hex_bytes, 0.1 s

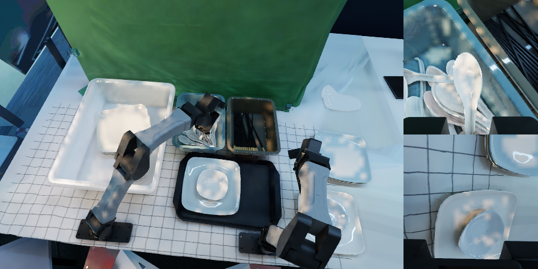R 429 831 240, 50 87 -2, 87 -50 0, 28. L 42 881 545, 33 84 44, 80 0 -60, 11. Camera 966, 2 86 51, 100 -3 0

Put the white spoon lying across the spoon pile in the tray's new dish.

800800800800800800A097FA80C79B80483F803E7E
